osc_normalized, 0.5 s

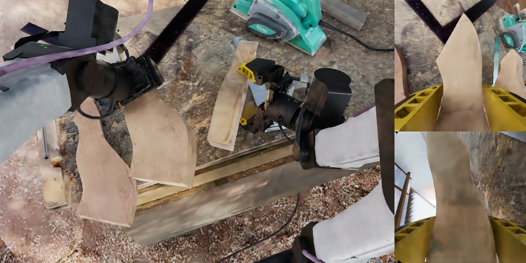R 353 -234 106, 85 49 -21, -31 13 -94, 85. L 399 -34 130, 41 -41 -82, -1 -90 45, 62. Camera 29 -23 595, 45 -17 -87, -32 -95 1

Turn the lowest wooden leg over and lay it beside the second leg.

[-0.004, 0.001, -0.010, 0.000, 0.008, -0.008, 0.06, -0.049, -0.086, -0.317, 0.471, -0.017, 0.045, 0.55]
